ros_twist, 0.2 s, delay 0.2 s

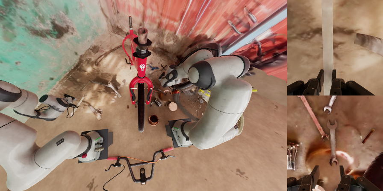R 492 -387 186, -8 -10 -99, 73 -68 1, 41. L 360 711 106, -1 -1 -100, -45 -89 2, 18. Camera 102 -11 1106, 30 -9 -95, -12 -99 6

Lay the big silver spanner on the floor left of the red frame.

right_twist: {linear: {x: -0.010, y: -0.008, z: -0.088}, angular: {x: 0.00, y: 0.00, z: 0.00}}
right_gripper: {position: 0.041}
left_twist: {linear: {x: -0.173, y: 0.061, z: -0.071}, angular: {x: 0.00, y: 0.01, z: 0.64}}
left_gripper: {position: 0.000}
